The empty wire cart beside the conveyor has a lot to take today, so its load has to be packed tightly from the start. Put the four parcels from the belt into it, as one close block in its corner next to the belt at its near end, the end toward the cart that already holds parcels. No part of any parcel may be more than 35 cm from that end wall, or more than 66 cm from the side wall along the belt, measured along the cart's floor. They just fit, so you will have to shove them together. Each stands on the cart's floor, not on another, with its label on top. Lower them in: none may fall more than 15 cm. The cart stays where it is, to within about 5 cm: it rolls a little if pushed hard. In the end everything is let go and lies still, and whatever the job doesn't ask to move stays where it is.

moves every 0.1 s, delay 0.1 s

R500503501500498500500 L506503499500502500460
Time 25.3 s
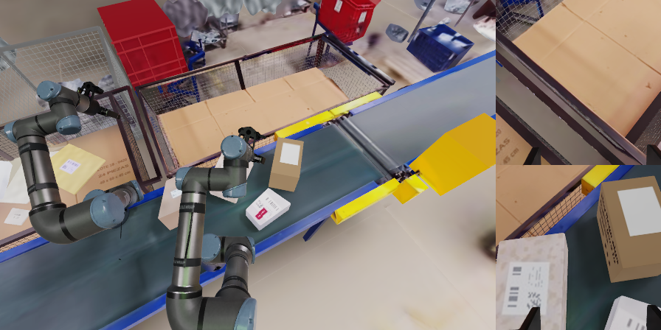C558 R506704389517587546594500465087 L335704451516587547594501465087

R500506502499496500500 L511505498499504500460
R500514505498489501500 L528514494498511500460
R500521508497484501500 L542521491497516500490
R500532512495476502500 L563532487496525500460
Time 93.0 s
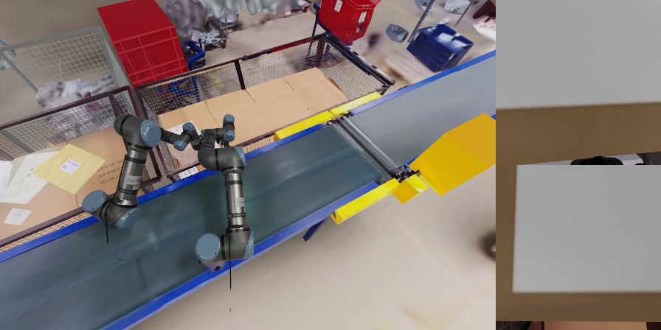C558 R453858507481597485454505589087 L417855487516598489545483413000

R449519475 L459515483
R457516480 L467512487
R467511485 L478508493
R475508489 L486504497
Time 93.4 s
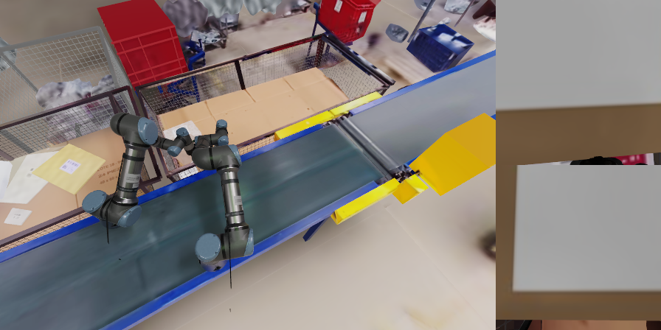C558 R442863501481597485454505589087 L405860481514598489546484413000

R482504493 L493501500
R487502495 L498499503
R490501497 L501498504
R492500498 L502497505
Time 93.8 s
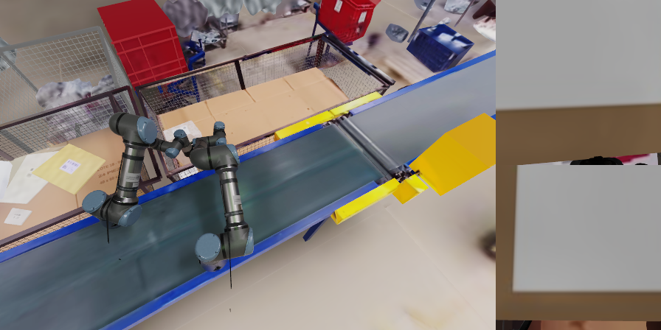C558 R439865499481597485454505589087 L402861479514598489546484413000

R492500498 L503497505
R493500498 L503496505
R493500498 L503496505
R493500499 L504496505
R494499499 L503496505
R495499500 L502497505
R498499501 L499497503
R501499502 L497497501
R504495502 L495493500
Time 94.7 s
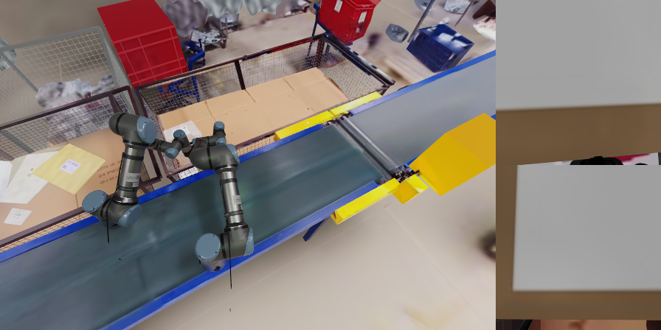C558 R438864499481597485454505589087 L401862479514598489546484413000

R508491503 L493489498
R509478502500503500500 L490476500502498499500
R509465502500505501500 L489464502502496499500
R509445502500511502500 L484447506503493499500
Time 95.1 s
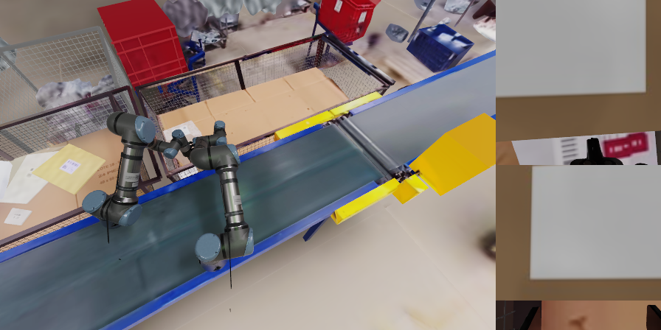C558 R439863499480597484454505589087 L400860479514598490546485412000

R509430500499515503500 L481432510504489499500
R509414499499521505500 L476416515505485499500
R509402498499525506500 L472405518506482499500
R509394498500528507500 L469398521507479499500
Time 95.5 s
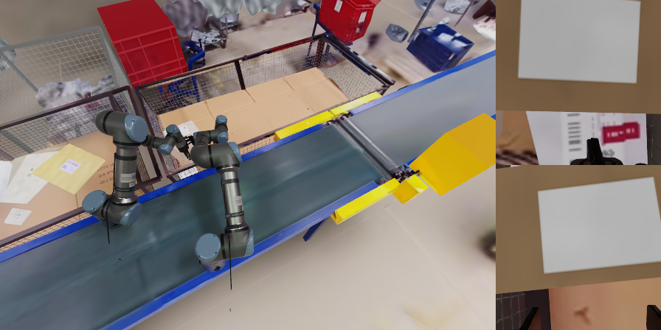C558 R441846500476596487464504593087 L396844481516599495553487416000

R510390497500529507500 L467394522508478499500
R510388497501530508500 L465391523508477499500
R510387497501531508500 L465390523508477499500
R512388497501531508500 L464392523508476500500
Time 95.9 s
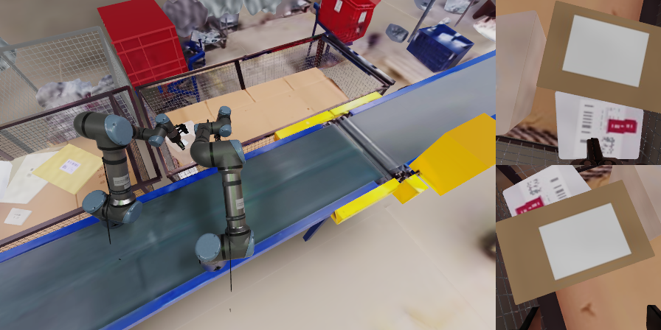C558 R443820500468595494487502599087 L388818486517598504567492426000

R513389498502532508500 L463394524509475500500
R513401498502529507500 L465405523508476501500
R513411498502527507500 L467415523508477501500
R511432498502521505500 L473435518506481501500
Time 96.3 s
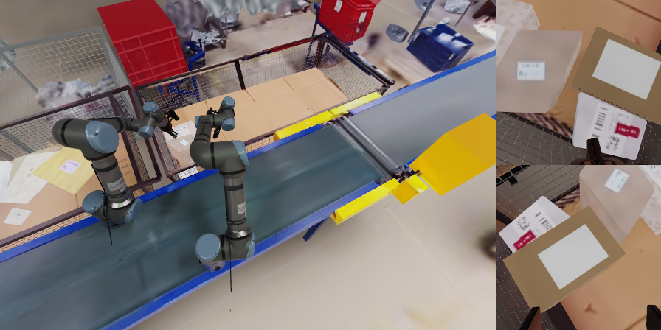C558 R446794499462592504513501599087 L379793492515598514580496441000

R510449499502517504500 L479451515505485501500
R507468499501511503500 L486468510503490501500
R505482500501507502500 L492481507502494501500
R503491500500504501500 L495489504501497500500
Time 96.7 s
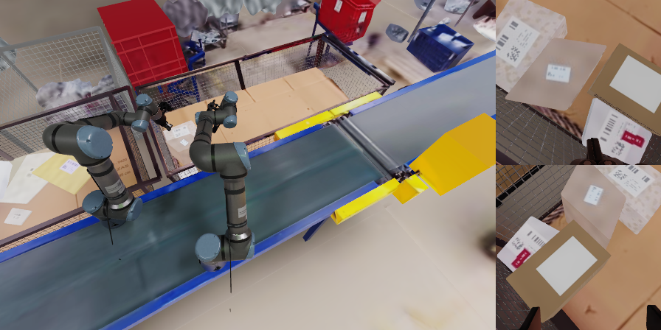C558 R448780499460591511528500596087 L374780495512597520588499452000

R502496500 L497494502
R501498500 L498497502
L499498501
hold
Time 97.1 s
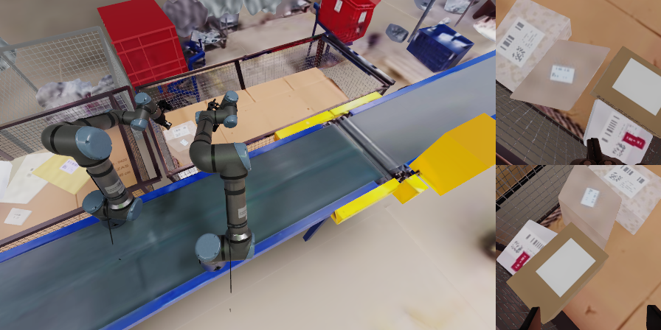C558 R449778499459591512530500595087 L373779496511597521589500453000

hold
L500499501500500500540
L500499501500500500540
L500499501500500500540
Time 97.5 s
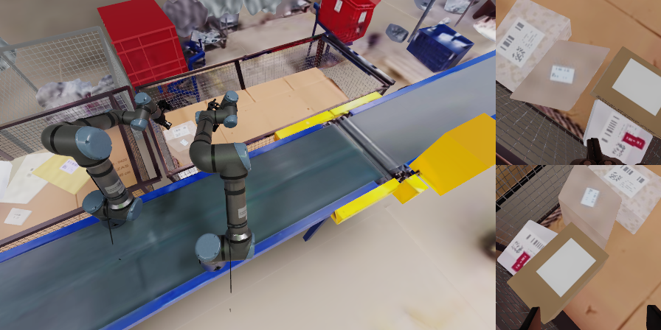C558 R449778499460591512530501595087 L373779496511597521589500453000

L500499501500500500540
L500499501501500500540
L500500501501500500540
L499500501500500500540
